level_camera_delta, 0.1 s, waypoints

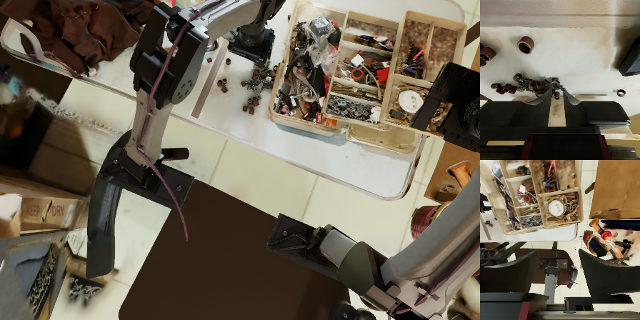R 338 537 140, 19 88 44, 92 -1 -38, 87. L 62 832 393, 1 100 -2, 37 2 93, 24. Camera 853, 0 99 15, 100 0 0

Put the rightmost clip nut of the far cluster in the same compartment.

R500500500 L493507502501500502501
